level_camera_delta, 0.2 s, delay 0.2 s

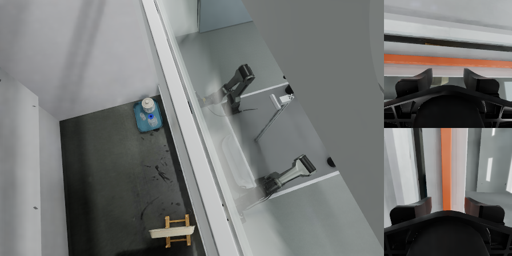R -54 1224 649, -94 11 -32, -11 -99 -2, 57. L 165 1182 28, -73 56 -40, 49 0 -87, 58. Camera 1325, 0 92 39, 100 0 0

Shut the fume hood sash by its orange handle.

R499501500501501500501 L500500500500500500501
